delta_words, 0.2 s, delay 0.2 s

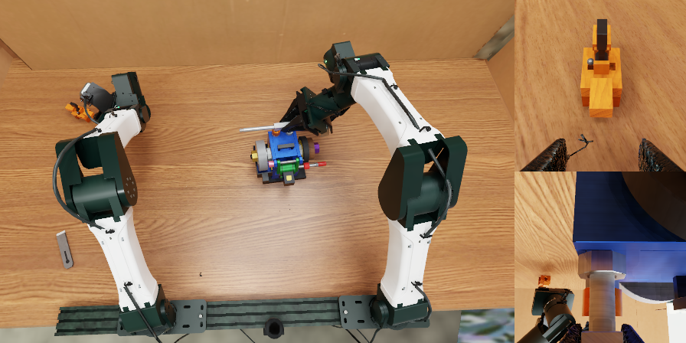R 74 630 370, -74 66 -9, 13 1 -99, 14. L -446 725 462, -82 49 30, 34 0 94, 34. Camera 785, 1 93 37, 100 -1 0

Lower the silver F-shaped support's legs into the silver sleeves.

R right 3 down 8 cw 1 close 2 L tipaway 0 open 1
